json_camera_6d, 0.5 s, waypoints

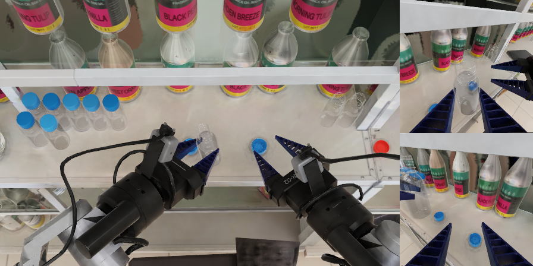R 130 27 947, -56 -64 53, 81 -55 20, 51. L 13 25 915, 66 -52 55, 75 50 -43, 39. Camera 1013, 0 -38 -93
{"right": {"position": [0.130, 0.027, 0.947], "rotation": [-0.158, -0.543, -0.825, 0.812, -0.547, 0.205], "gripper": 0.051}, "left": {"position": [0.013, 0.025, 0.915], "rotation": [0.053, -0.690, -0.721, 0.753, 0.502, -0.425], "gripper": 0.039}}

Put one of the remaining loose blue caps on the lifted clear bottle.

{"right": {"position": [0.138, 0.047, 1.044], "rotation": [-0.082, -0.543, -0.836, 0.915, -0.374, 0.153], "gripper": 0.052}, "left": {"position": [0.013, 0.025, 0.915], "rotation": [0.053, -0.690, -0.722, 0.753, 0.502, -0.425], "gripper": 0.000}}
